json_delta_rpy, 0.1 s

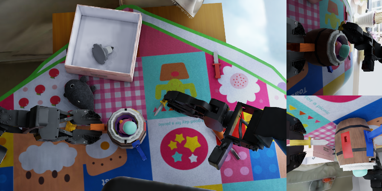R 375 -77 64, 46 82 -34, 25 24 94, 11. L 314 126 66, -7 -88 -47, -100 8 1, 16. Camera 144 16 1115, 23 -2 -97, -9 -100 0

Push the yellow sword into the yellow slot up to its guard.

{"right": {"position": {"x": 4.7, "y": 6.8, "z": -0.4}, "rotation": {"roll": 2.1, "pitch": -2.2, "yaw": 0.5}, "grip": 0.00}, "left": {"grip": 0.00}}
